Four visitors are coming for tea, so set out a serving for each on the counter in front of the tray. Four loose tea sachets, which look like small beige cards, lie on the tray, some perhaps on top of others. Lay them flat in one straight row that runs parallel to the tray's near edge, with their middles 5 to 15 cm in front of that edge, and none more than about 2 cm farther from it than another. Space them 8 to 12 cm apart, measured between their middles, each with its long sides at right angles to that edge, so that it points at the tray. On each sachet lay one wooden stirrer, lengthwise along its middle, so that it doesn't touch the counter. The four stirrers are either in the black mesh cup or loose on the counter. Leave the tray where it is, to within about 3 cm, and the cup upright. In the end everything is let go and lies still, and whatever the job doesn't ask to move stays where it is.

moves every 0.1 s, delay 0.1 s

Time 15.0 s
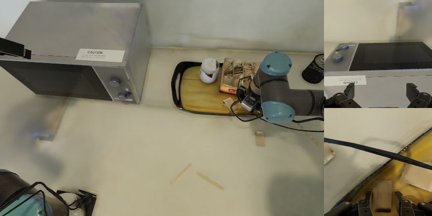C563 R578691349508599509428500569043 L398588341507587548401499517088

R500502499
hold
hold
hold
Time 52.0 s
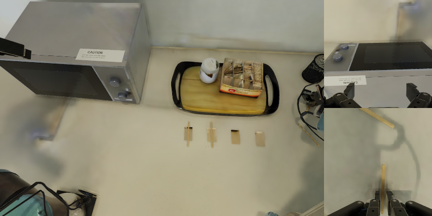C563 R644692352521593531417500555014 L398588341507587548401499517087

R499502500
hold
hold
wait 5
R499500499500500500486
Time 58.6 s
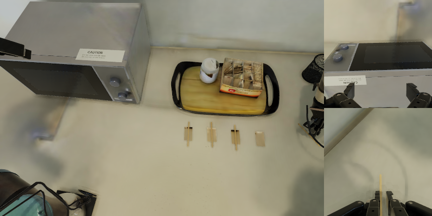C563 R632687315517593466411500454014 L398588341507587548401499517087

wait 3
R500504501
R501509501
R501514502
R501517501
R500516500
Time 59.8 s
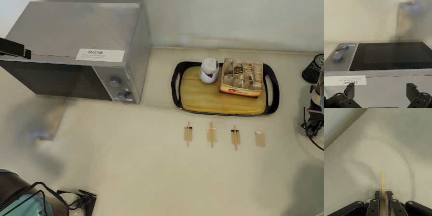C563 R632691316517593466411500454014 L398588341507587548401499517087

R499502499
hold
hold
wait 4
R500500501500500500486
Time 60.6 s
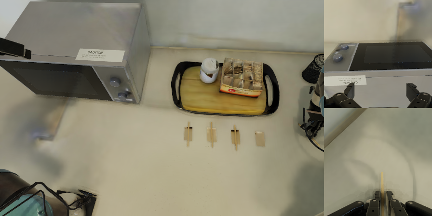C563 R632692315517593466411500454014 L398588341507587548401499517087

R500500501500500500486
R500500501500500500486
hold
R500492500
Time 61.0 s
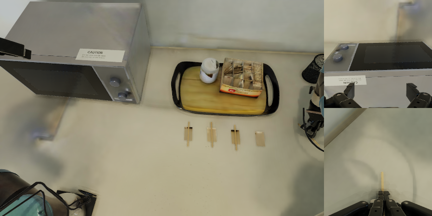C563 R632692315517593466411500454003 L398588341507587548401499517087

R500485500
R490482499501504500500
R481480499501507500497
R453485497502516500497
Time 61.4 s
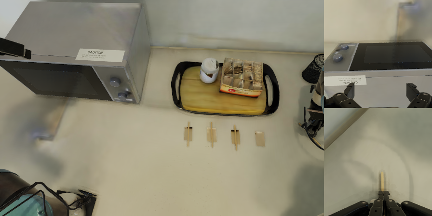C563 R632690315517593466411500455003 L398588341507587548401499517087

R429490495502524500497
R406494493502532500497
R391496492501537500497
R388499490500538500497
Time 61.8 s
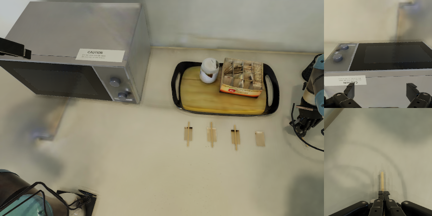C563 R617687315511593465404500471003 L398588341507587548401499517087

R390501490499537500497
R413508492498530500497
R435514493498522500497
R459513495498514500497
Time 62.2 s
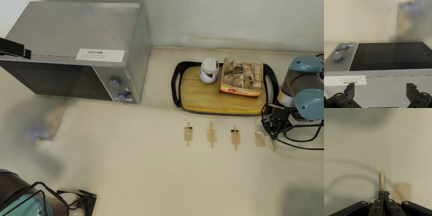C563 R591687313500593464400500501003 L398588341507587548401499517087

R477511496499508500497
R488507498500504500497
R494504499
R497502499
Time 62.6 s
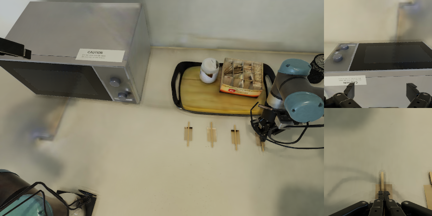C563 R584690312497593463400500509003 L398588341507587548401499517087

R499501499
hold
hold
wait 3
R501499500500500500526
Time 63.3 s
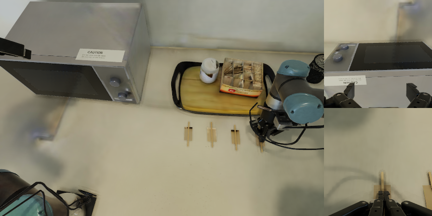C563 R583691312496593463401500510003 L398588341507587548401499517087

R501499500500500500526
R500499500500500500526
R500500500500500500526
R500495500500500500513
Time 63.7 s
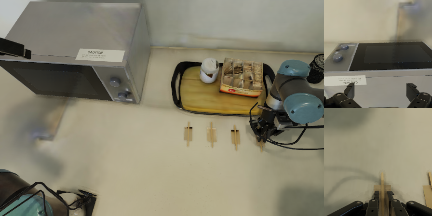C563 R583690312496593463401500510023 L398588341507587548401499517087

R500491501
R504475500
R507460500502500500500
R526440497507500499500
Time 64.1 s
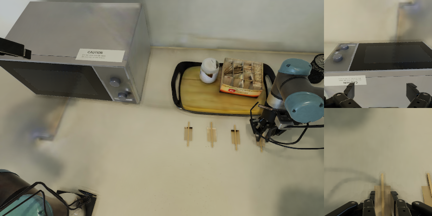C563 R583688311496593463401500510029 L398588341507587548401499517087

R543423494512500499500
R555415492515500498500
R562412490517500498500
R549429491514500498500
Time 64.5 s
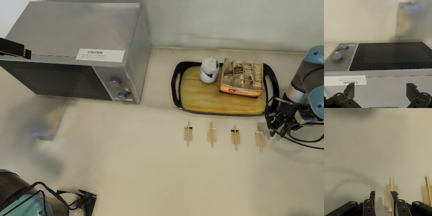C563 R594668311497596472401500510029 L398588341507587548401499517087

R536446492510500499500
R521466495506500499500
R511481497503500500500
R506490499
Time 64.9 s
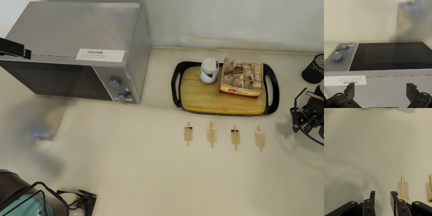C563 R602657309498598480401500510029 L398588341507587548401499517087

R503495500
R501498500
hold
hold
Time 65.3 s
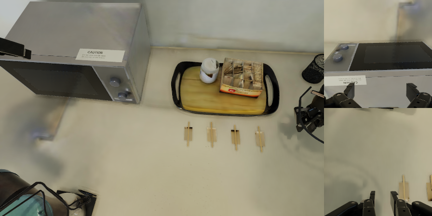C563 R603655309498598481401500510029 L398588341507587548401499517087

hold
hold
hold
hold
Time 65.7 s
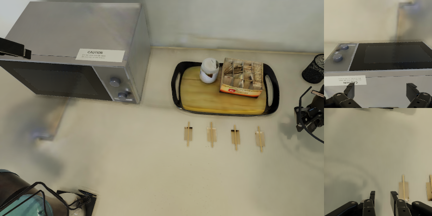C563 R603655309498598481401500510029 L398588341507587548401499517087

hold
hold
hold
hold
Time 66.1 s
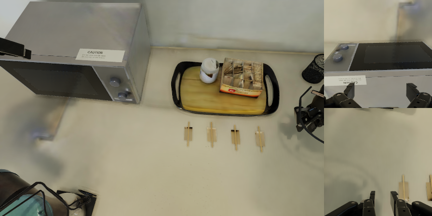C563 R603655309498598481401500510029 L398588341507587548401499517087

hold
hold
hold
hold
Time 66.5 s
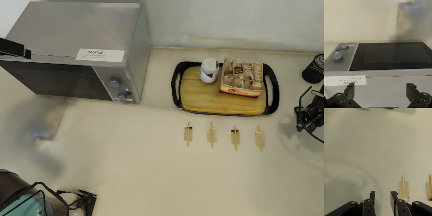C563 R603655309498598481401500510029 L398588341507587548401499517087

done
